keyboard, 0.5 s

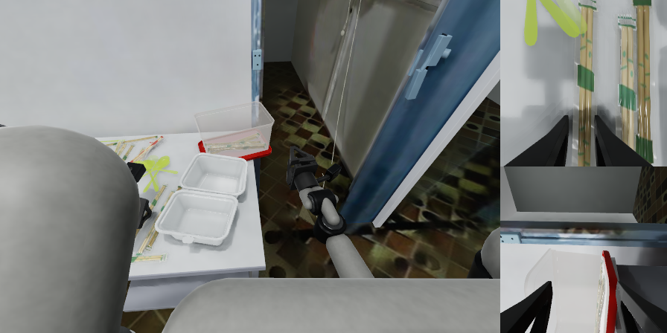R 126 469 500, -23 -6 97, -1 100 6, 52. L -277 497 317, 10 87 47, 98 -1 -19, 21. Base. Camera 510, -1 72 70, 100 1 0

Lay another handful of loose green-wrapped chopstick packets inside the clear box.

L> a2 s4 k1 x21
